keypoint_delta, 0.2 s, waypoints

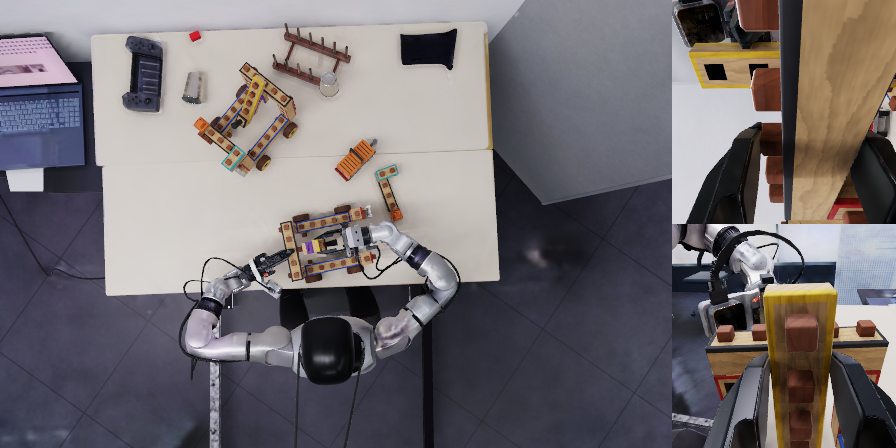R -41 1277 3, -98 3 -21, -21 2 98, 31. L -118 1314 -14, 89 -1 46, 1 100 0, 43. Camera 1505, 0 100 5, 100 0 0

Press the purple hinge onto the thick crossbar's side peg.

R498499499494503528506501468 L499500499500457501501543502
